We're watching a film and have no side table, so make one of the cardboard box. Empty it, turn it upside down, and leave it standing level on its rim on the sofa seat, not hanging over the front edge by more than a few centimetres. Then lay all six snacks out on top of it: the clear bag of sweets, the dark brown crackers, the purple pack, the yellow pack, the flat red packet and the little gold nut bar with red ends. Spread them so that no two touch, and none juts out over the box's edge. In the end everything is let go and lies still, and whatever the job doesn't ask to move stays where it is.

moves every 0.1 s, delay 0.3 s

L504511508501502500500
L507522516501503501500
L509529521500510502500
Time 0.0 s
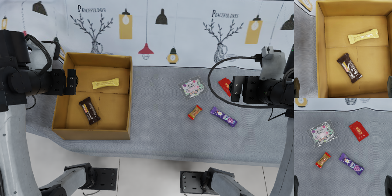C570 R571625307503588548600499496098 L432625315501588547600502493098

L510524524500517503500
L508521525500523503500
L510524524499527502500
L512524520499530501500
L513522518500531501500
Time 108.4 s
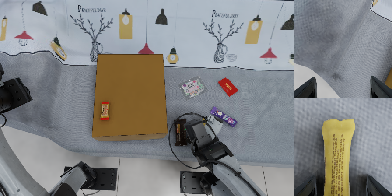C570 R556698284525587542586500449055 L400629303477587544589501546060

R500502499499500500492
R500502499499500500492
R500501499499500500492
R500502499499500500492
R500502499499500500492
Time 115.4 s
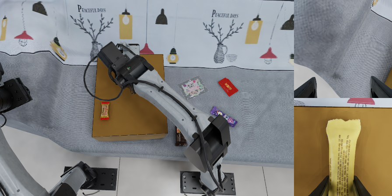C570 R485659336501586550600499501025 L400629303477587544589501546060

R492505502
R492505501
R492505501
R492505501
R492505501
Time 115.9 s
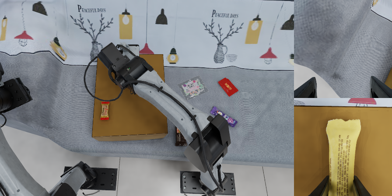C570 R485660337500586551600499501025 L400629303477587544589501546060

R492505501
R492505501
R493505501
R494503500
R496500500
R497499500
R498500500
R498500500
R498500499
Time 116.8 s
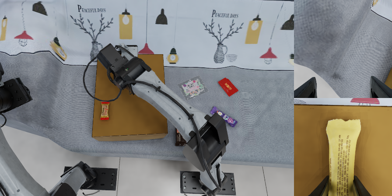C570 R483661337500586551600499502025 L400629303477587544589501546060

R498500499
R498500499
hold
R498500499
R498500499
R498500499
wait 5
R500503500
R500507500
R500507500500500500524
R501505500500500500524
R500501500501500500513
hold
hold
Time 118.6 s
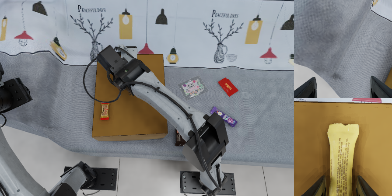C570 R483663337500586551600499502042 L400629303477587544589501546060

R502500499
R504487491
R505473483
R504457473500497499500
R506440466500494499500
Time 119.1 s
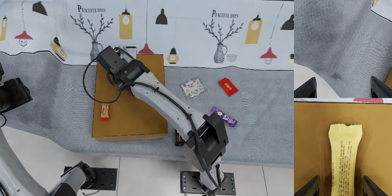C570 R482663337499586551600500502048 L400629303477587544589501546060

R522443471498493498508
R541455475495493496508
R547473479493493494500
R552489488493494494516
R555500494492495494516
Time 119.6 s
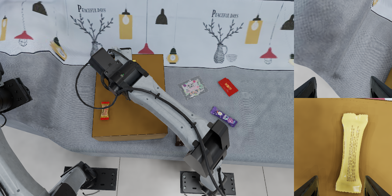C570 R481654329497587550600498510054 L400629303477587544589501546060

R556503498493494495508
R554499501495493497511
R551496501497492499510
R546493503498491501505
R530490503500492502500
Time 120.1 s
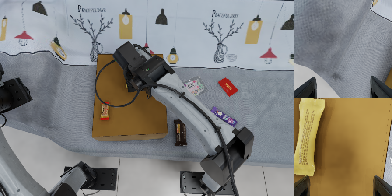C570 R499654327502591541598491516074 L400629303477587544589501546060

R529492503501492502500
R531496503500491502500
R541498503500491502500
R532493504501494503500
R529494502501493503500
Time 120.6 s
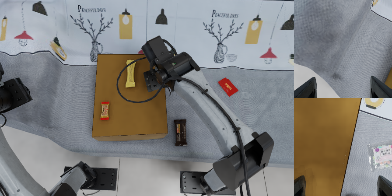C570 R514657329502593536597490523081 L400629303477587544589501546060

R529497501501492503500
R536502500500491503500
R543504501500492503500
R541504502501491503500
R537504502501490504500
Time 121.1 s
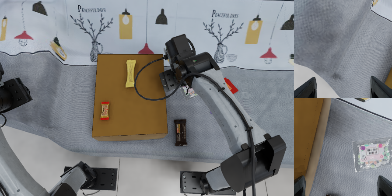C570 R528662331500595531595490530081 L400629303477587544589501546060

R523497501502491504500
R523499502503492504500
R526503501502491504500
R534509500501492504500
R527504501501494504500
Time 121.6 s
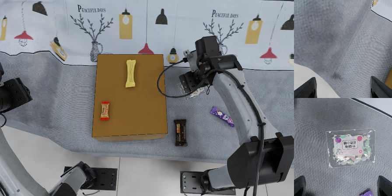C570 R545668332498596527593492535081 L400629303477587544589501546060

R524507501501493504500
R525512501500492505500
R532519500499493505500
R525516499499495505500
R524513500500494505500
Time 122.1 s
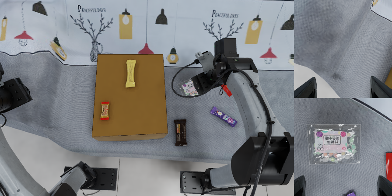C570 R556672333495596528591493541081 L400629303477587544589501546060

R526511501502493505500
R534514502502493506500
R540516501502494506500
R538516501503493506500
R532513503504493505500
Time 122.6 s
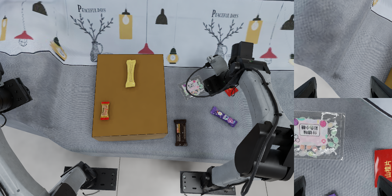C570 R569679333491596526589496545081 L400629303477587544589501546060

R522506504505493505500
R518503506505494504500
R516501507506495504500
R517500507505497504500
R517498507505498504500
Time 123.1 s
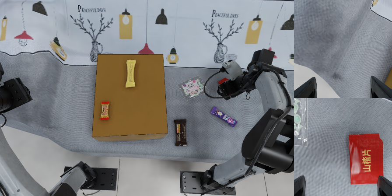C570 R584687332488596525587499548081 L400629303477587544589501546060

R514496508505498503500
R511494508505498503500
R510494507505498503500
R510494506505499504500
R511495505504499504500
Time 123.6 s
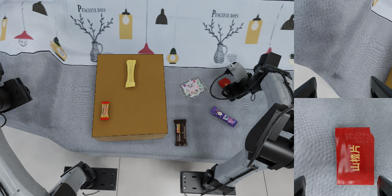C570 R589690333486595526586499551081 L400629303477587544589501546060

R510494506504499504500
R507493506504499503500
R504492505504500503500
R502491504504500503500
R502491504503500504500
